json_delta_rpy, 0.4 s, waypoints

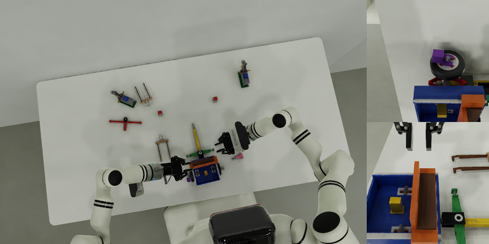R 302 -75 57, -8 63 -77, 99 0 -10, 21. L 256 66 128, -8 -77 -63, 99 -3 -10, 18. Camera 222 81 1385, 16 -3 -99, -25 -97 -1

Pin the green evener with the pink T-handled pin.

{"right": {"position": {"x": -33.6, "y": -101.8, "z": 10.6}, "rotation": {"roll": -27.1, "pitch": -4.5, "yaw": 6.5}, "grip": 0.28}, "left": {"position": {"x": 19.5, "y": 11.2, "z": 12.9}, "rotation": {"roll": 1.4, "pitch": -19.6, "yaw": -18.5}, "grip": 0.31}}
